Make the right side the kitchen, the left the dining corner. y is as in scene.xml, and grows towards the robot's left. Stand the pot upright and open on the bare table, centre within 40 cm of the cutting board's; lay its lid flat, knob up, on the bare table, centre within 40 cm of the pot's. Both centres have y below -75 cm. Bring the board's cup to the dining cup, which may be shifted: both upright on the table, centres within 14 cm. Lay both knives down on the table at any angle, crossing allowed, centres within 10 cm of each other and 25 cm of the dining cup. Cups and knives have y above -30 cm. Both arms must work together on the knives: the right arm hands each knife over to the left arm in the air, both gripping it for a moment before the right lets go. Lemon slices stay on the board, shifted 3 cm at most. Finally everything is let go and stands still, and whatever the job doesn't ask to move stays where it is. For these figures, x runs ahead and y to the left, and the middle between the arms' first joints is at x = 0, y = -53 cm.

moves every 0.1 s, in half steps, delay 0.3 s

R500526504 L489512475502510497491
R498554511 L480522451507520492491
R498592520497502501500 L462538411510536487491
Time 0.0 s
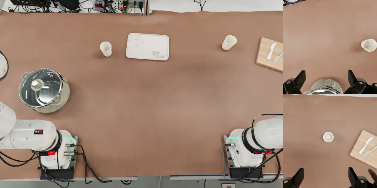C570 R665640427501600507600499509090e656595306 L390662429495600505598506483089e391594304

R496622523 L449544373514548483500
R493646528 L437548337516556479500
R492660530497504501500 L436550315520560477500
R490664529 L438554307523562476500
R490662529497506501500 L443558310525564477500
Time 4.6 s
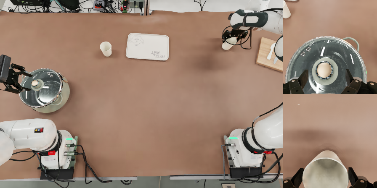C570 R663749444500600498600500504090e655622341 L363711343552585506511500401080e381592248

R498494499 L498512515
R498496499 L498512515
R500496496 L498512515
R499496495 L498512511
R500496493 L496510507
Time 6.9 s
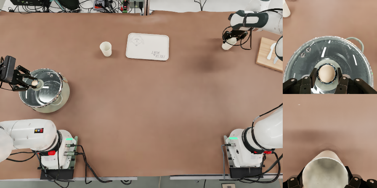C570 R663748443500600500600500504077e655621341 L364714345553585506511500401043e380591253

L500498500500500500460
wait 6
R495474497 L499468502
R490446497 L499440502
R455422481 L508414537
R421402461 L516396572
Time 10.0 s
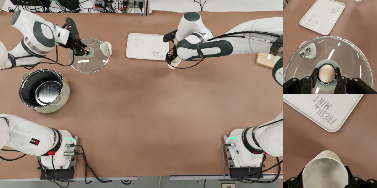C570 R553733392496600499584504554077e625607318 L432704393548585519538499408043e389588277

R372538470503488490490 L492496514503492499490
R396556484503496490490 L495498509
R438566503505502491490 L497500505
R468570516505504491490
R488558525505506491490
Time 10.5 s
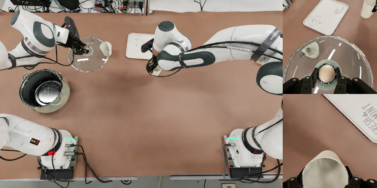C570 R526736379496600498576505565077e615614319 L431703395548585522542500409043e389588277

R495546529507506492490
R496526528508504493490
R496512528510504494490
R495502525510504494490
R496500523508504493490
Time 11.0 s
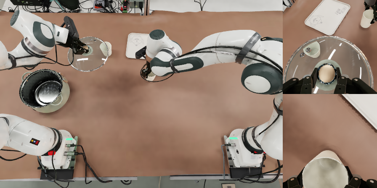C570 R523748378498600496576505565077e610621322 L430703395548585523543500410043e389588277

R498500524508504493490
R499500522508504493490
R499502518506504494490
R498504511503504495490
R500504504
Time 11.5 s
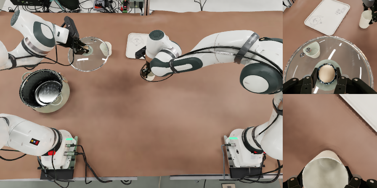C570 R522747380498600498576503565077e609622323 L430703395548585523543500409043e389588277

hold
hold
hold
R503498499
R504498498
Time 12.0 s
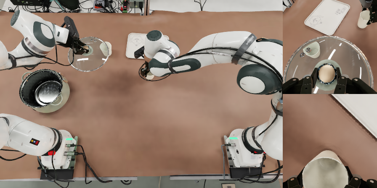C570 R522748381500600500577500563077e608623323 L430703395548585523543500410043e389588277

R502498497
R502498497
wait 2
R502498497500500500514 L526502494
R502498497500500500513 L555504488
R502470497500500500513 L599506481
R502440497500500500508 L630512471
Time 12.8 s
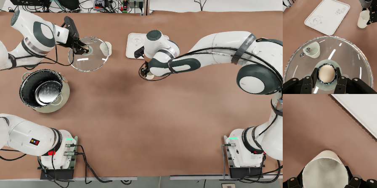C570 R522748381500600499577500563077e608623323 L431703395548585523542500409043e390588277

R527406502 L654518465
R550380506 L664520461497496501490
R600396511501508503460 L665522462
R644426514501516503460 L665520466
R679464511500524504460 L667518472
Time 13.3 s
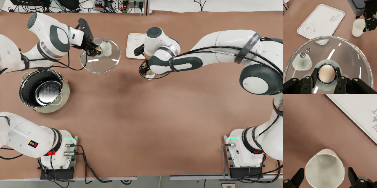C570 R523739383501600501578498563090e611618321 L455703390549584523542501409043e394588279

R688490510500528507468 L670516478
R687502509502532508483 L671516481
R681504507502532508490 L670518483499496502490
R676502507503532511500 L671518484
R672498510503532511500 L671518484
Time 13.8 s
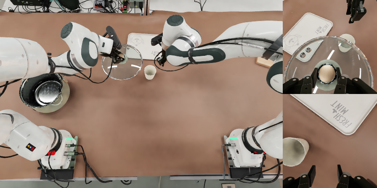C570 R552730390503600504586495551039e624606315 L487706382549584523543500410043e403590285

R671496511506532510500 L673518485
R669496515506532510500 L676518484
R667496516506530510500 L676518484
R667496516506530510500 L674520487
R666496517507530511500 L675520488502496501490
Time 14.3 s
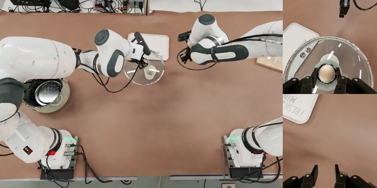C570 R587731395504600505595495531039e636598309 L520708375548585522544499410043e416595293

R666496520508530509500 L675520488
R665496522508530509500 L675520488
R665496522508528509500 L675520488
R663496522508528509500 L676522491
R663498525508528509500 L677524494
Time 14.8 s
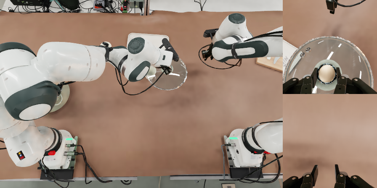C570 R621732400504600508599495509039e645595306 L552710368549584523545498411043e434605297

R663500525509530508500 L668552498504498505490
R662502527511530509500 L659576502505496503490
R664506528510530506500 L620616512505496503490
R665510531511532504500 L588644519505496503490
R667516534511532502500 L551644527504496505490
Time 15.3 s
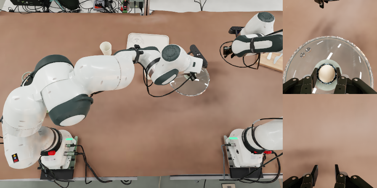C570 R654732405504599510599497488039e652595306 L584714361548585522544498410043e452622297

R668520542511534502500 L530628531505496503490
R671522548512534500500 L518592533506496501490
R674524550510534499500 L510560531505496499490
R676526551510534499500 L504540530
R679526550511534497500 L500530528
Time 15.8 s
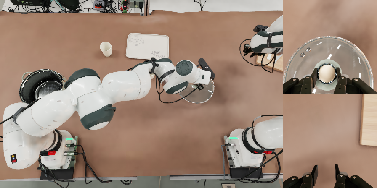C570 R686733408507599514594498465039e658596310 L595739359547586522545498410043e464643299

R681526551511534497500 L496520528
R682528550509534496500 L496514528
R682528550509534496500 L494510527
R680528549509534496500 L494508527
R661526545508532498500 L493508528
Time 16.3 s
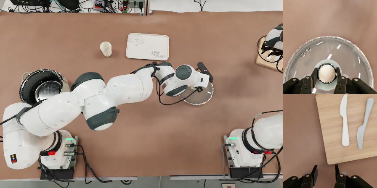C570 R718736413513598515582498443039e665603320 L597744360548585522545498410043e465650299

R644526542508528498500 L491510527
R611522536507522500500 L493510524
R586518531506518501500 L495508516
R553512524503514502500 L499504506
R530508520503508502500 L504500498
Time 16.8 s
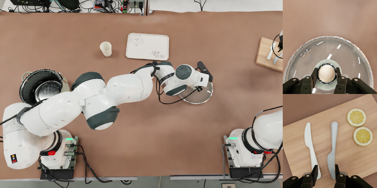C570 R748739419520597516569498428039e673612330 L596745363547585524546500411043e465650300

R514504515503506502500 L504498493
R509504512503504502500 L504496493
R507504508503504502500 L501498494
R507504508 L499500495
R508504507
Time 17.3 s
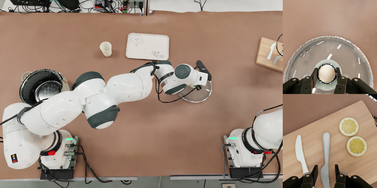C570 R753740420520597516567498426039e676616333 L596745364547585525546500411043e465651301

R507504504
R506502501
R504502500
hold
hold
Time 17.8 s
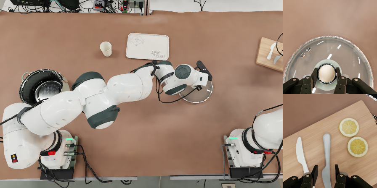C570 R753740421520597517565500424039e676616333 L596745363547585524546500411043e465651301

hold
hold
hold
hold
hold
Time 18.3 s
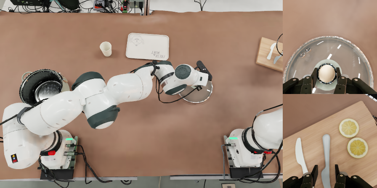C570 R754741422520597517566499425039e676617334 L596745363547585524546500411043e465651301

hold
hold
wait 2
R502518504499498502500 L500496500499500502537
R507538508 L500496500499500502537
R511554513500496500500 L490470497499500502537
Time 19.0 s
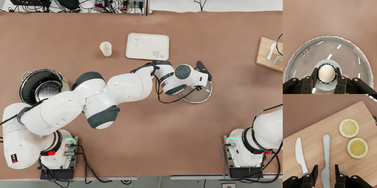C570 R754741422520597517566499425039e676617334 L596746363547585524546500411043e465651301

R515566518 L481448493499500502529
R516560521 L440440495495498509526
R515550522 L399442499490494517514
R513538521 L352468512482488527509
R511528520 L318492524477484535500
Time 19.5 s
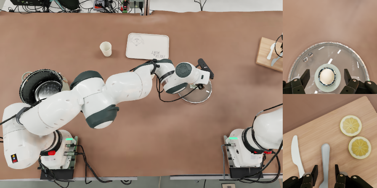C570 R754749421519597515567498426039e678621336 L596735364549584525547499412084e462643301

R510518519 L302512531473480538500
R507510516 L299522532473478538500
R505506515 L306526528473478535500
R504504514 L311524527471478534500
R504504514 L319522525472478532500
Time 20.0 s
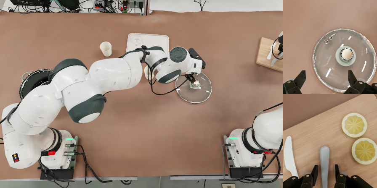C570 R756753422519597515567498426039e679625339 L570730371532593520555499416089e454628302

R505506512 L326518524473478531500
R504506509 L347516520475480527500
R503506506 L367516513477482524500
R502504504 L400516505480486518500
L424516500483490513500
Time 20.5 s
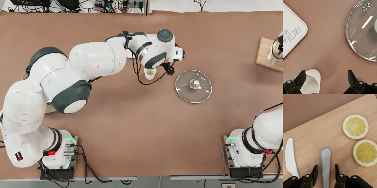C570 R756753424519597517567499426039e680625339 L536731380509599509566501425089e445618306

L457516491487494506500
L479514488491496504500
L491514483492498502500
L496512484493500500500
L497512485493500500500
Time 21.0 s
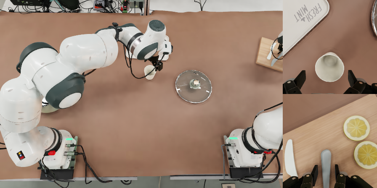C570 R756754424519597517567500426039e680626339 L522731383500600503571502429089e441615308

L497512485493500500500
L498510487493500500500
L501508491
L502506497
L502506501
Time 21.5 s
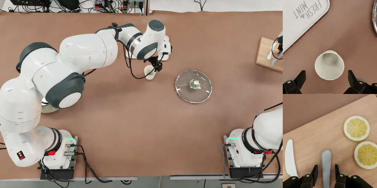C570 R756754424520597517567500426039e680626339 L522732381499600501572501430089e441615308

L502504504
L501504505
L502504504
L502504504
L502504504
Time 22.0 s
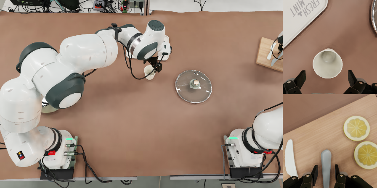C570 R756754424520597517567500426039e680626339 L522732381500600499571500429089e441616308

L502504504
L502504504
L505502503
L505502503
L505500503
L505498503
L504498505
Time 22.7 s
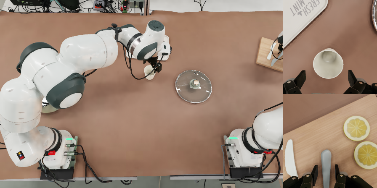C570 R756754424520597517567500426039e680626339 L521733380499600499571500429089e441616308

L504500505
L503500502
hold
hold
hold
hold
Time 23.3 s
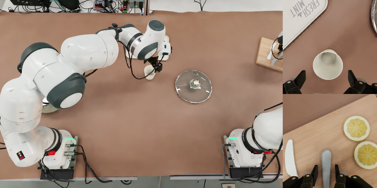C570 R756754424520597517567500426039e680626339 L522733381500600499571500429089e441616308

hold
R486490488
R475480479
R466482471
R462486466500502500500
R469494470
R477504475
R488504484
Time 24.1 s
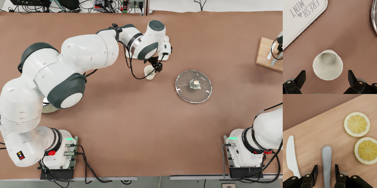C570 R753753422518597517567500426039e679624338 L522733381500600499571500429089e441616308

R496502491
R499496495
R499496495
R499496495
R499496497
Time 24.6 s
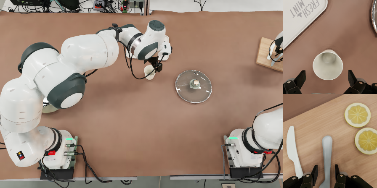C570 R750754420518597516568500426039e678622337 L522733381499600499571500429089e441616308

R498496499
R499496502
hold
hold
hold
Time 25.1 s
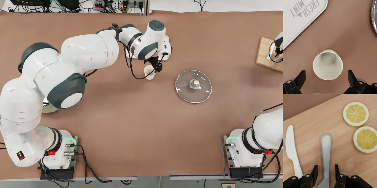C570 R750754419519597517567499426039e677621337 L522733381499600499571500429089e441616308

hold
hold
R502502501500500500462 L498522499
R502502501500500500462 L499544497
R502502501500500500463 L499568497
R502502501500500500480 L502586501
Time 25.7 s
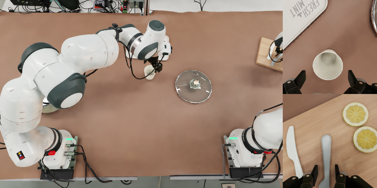C570 R750753419519597517567500425037e677621337 L522733381499600499571500429089e442617308

R502502501500500500488 L503588502
R502502501500500500488 L505582503
R502480501500500500488 L506556501
R502460501 L507530504
R500438500 L507512504
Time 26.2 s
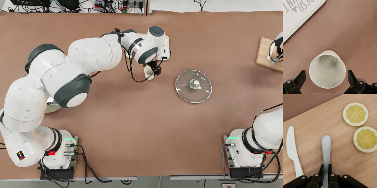C570 R750753419519597517567500425012e677620336 L521745380498600499571501429089e444620310

R496424500 L509502505
R491430495 L509502505
R489440491 L507502504
R489462487 L505502503
R493482484
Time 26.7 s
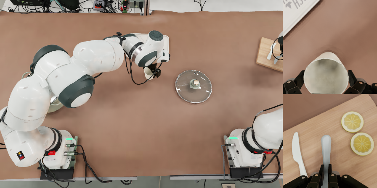C570 R751744421520596519566501425012e676618334 L522748380498600499571501429089e446623311

R495496485495498501490 L498504499
R496500486493498500490 L497504498
R497500489494498499490 L497504498
R497498489 L497504498
R498498492 L497504498
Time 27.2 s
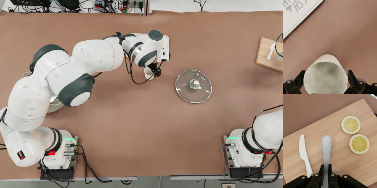C570 R750740420519596519566502425012e674614332 L523748381500600499571500430089e445623311

R497496494
R498496496
R499496497
hold
hold
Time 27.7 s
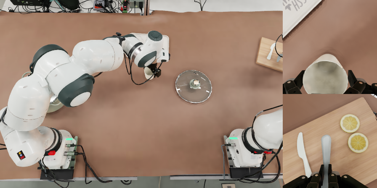C570 R750740419520597517567499425012e674614332 L522749381500600499571500430089e445623311

hold
hold
hold
R470496499502494501490 L499498502502500501460
R442492496502486501490 L499498502502500501460
R397486491502476501490 L499498502502500501460
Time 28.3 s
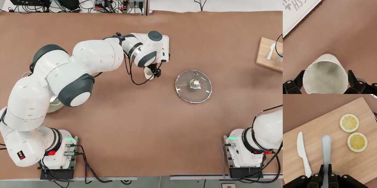C570 R750739419520597517567499425012e673613331 L522749381500600499571500430089e445623311

R365478486502468501490 L499498502502500501460
R337472482503462499490 L494470503502500501460
R324468477504458500490 L488442505502500501460
R317466473504456500490 L451418513
R318466471504454500490 L414400522500498500490
